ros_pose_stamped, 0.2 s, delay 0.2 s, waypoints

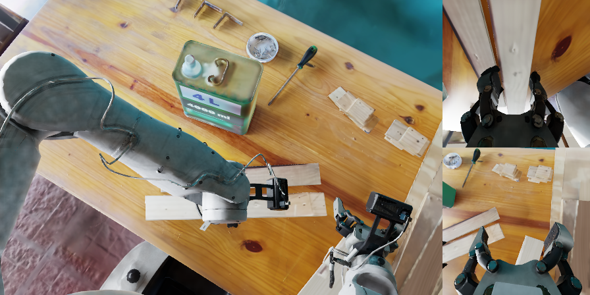R 452 -233 132, 79 15 -59, 16 -99 -3, 120. L 325 12 42, 6 -10 -99, -85 -52 0, 57. Camera 242 2 878, 22 13 -97, 50 -86 0
right_pose: {position: {x: 0.4523, y: -0.2333, z: 0.1323}, orientation: {x: -0.889, y: -0.067, z: -0.451, w: 0.048}}
right_gripper: {position: 0.1202}
left_pose: {position: {x: 0.3253, y: 0.0125, z: 0.0425}, orientation: {x: 0.870, y: -0.489, z: 0.052, w: 0.030}}
left_gripper: {position: 0.0569}

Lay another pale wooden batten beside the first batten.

left_pose: {position: {x: 0.3263, y: 0.0024, z: 0.0302}, orientation: {x: 0.874, y: -0.483, z: 0.052, w: 0.030}}
left_gripper: {position: 0.0364}
